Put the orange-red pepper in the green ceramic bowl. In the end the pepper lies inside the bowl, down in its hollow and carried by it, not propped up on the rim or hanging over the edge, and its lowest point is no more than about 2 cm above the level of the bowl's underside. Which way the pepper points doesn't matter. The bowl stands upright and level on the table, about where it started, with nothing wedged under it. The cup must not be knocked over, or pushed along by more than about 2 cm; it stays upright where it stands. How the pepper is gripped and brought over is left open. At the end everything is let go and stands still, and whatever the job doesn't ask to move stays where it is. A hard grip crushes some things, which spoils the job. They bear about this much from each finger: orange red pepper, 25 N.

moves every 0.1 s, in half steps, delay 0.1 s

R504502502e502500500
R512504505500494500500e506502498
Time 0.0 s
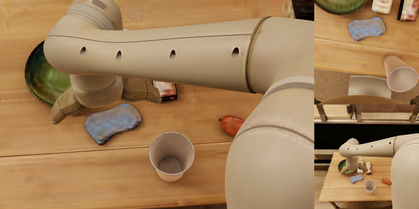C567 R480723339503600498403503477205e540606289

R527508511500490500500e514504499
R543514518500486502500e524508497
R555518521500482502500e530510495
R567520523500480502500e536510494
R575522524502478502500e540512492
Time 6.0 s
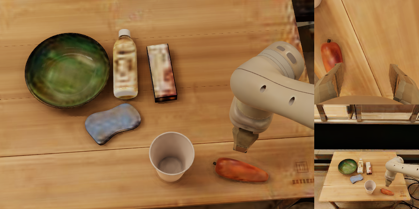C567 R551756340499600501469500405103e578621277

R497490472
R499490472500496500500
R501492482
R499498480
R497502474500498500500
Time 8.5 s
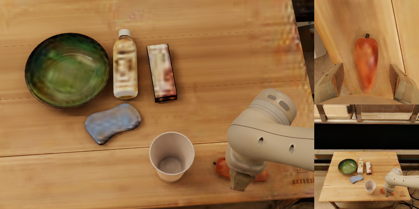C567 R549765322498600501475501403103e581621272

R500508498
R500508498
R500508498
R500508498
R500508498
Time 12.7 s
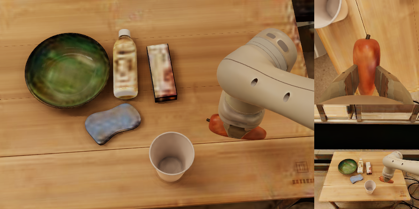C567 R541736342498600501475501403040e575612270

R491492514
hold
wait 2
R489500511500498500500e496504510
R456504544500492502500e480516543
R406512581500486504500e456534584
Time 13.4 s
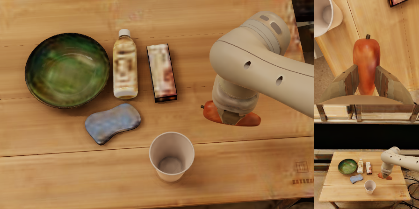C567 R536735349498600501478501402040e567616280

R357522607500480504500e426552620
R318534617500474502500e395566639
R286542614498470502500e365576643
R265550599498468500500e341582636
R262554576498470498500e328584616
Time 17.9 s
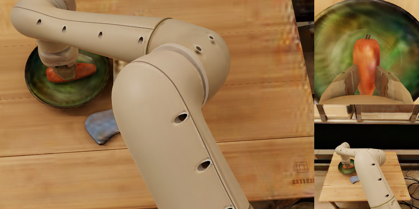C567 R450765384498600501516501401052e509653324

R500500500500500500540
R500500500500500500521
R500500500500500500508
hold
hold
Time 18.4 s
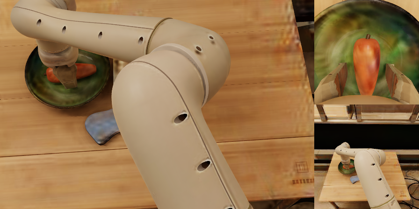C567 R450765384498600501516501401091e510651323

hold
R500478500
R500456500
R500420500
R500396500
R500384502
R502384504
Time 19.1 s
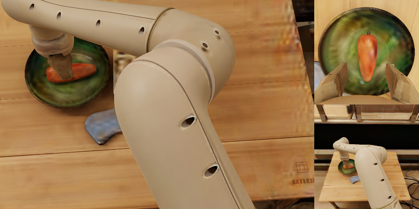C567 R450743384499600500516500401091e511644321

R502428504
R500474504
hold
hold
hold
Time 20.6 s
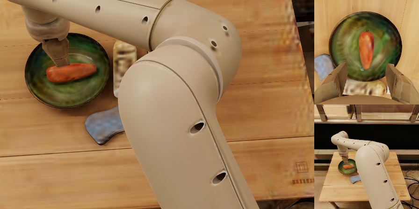C567 R450737384498600501516501401091e512639319

done
